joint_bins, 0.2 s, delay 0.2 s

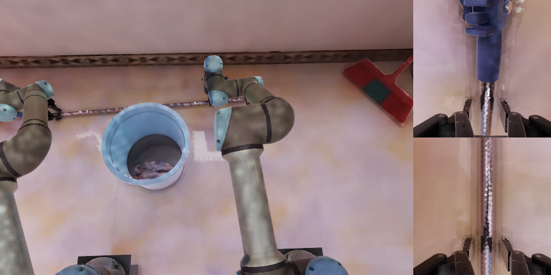R joints 97 -10 54 -134 -90 -86, 780 -66 19, 0 0 -100, -100 -7 0, 42. L joints 116 2 27 -108 -115 115, 727 676 20, 3 -44 -90, 100 7 0, 40. Camera 71 -3 1293, 37 -3 -93, -3 -100 1

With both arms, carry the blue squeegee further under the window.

128 116 136 132 128 128 254 128 114 143 126 128 129 255
